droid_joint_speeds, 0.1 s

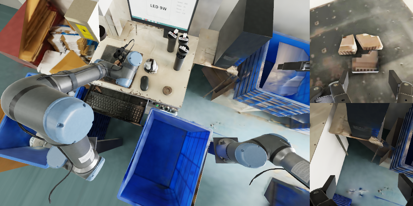R joints -73 -53 -113 -77 82 15, 366 -543 421, 48 -1 -88, -2 -100 1, 87. L joints -113 -121 -104 -33 123 -70, 593 235 52, 36 43 -82, 76 -65 -1, 62. Camera 102 0 868, 24 0 -97, 0 -100 0

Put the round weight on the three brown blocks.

[0.00, 0.00, 0.00, 0.00, 0.00, 0.00, 0.00, -0.08, 0.00, 0.01, -0.06, 0.02, -0.08, 0.23]
